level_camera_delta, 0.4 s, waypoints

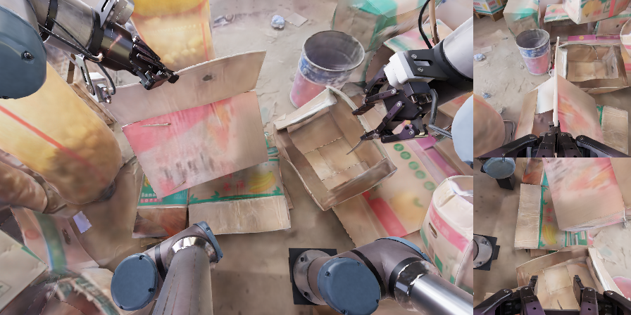R 261 341 237, -15 98 12, -10 -14 99, 53. L -157 322 359, 49 81 32, 41 11 -91, 1. Camera 941, -2 90 43, 100 2 0

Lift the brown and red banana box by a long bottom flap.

R500500500500500500499 L500501499500500500499
